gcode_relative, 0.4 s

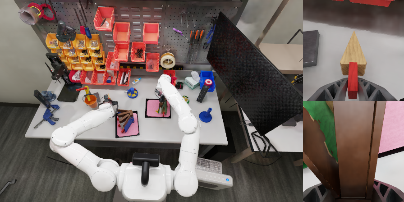R 632 -98 129, 29 -8 -95, 29 96 0, 32. L 579 361 80, 71 23 -67, 29 -96 -3, 10. Camera -113 -34 1198, 54 3 -84, 7 -100 1

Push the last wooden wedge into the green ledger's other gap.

T1 G91 G1 X0.0 Y0.0 Z0.0 A0.0 B0.0 C0.0 S0.0
T2 G91 G1 X-36.2 Y-82.5 Z55.7 A-0.9 B4.6 C-2.2 S0.0
